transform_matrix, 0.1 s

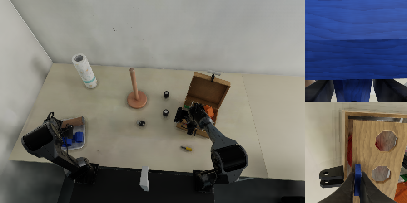R 285 -243 109, 16 -13 -98, 94 -28 20, 7. L 158 524 37, -8 39 -91, -98 -22 0, 47. Camera -97 -41 1021, 48 2 -88, 6 -100 1
right matrix: 0.300 0.940 0.164 0.285 0.951 -0.281 -0.130 -0.243 -0.076 0.195 -0.978 0.109; gripper: 0.007
left matrix: 0.200 -0.976 -0.084 0.158 -0.893 -0.217 0.395 0.524 -0.404 -0.004 -0.915 0.037; gripper: 0.047

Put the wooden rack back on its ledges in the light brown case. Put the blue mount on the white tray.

right matrix: 0.296 0.942 0.155 0.285 0.952 -0.278 -0.130 -0.243 -0.079 0.186 -0.979 0.101; gripper: 0.000
left matrix: 0.199 -0.976 -0.084 0.161 -0.893 -0.216 0.395 0.513 -0.403 -0.004 -0.915 0.061; gripper: 0.048
